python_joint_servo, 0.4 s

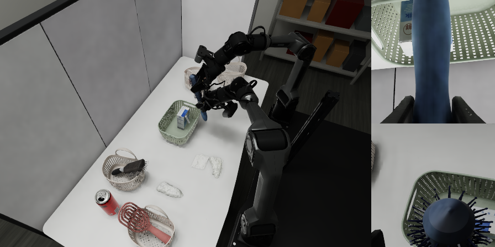R joints 42 93 -95 -15 55 33, 366 -54 313, 61 28 -74, 24 -96 -17, 78. L joints -59 110 -93 44 56 110, 337 -47 215, 67 -7 -74, 15 99 4, 23. Camera 137 558 897, 25 -56 -79, -91 -41 0
right.servo_j([0.739, 1.632, -1.654, -0.268, 0.959, 0.573])
right.gripper.move(0.078)
left.servo_j([-1.038, 1.926, -1.617, 0.766, 0.983, 1.912])
left.gripper.move(0.023)

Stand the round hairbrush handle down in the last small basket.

right.servo_j([0.731, 1.654, -1.640, -0.267, 0.929, 0.574])
right.gripper.move(0.077)
left.gripper.move(0.000)
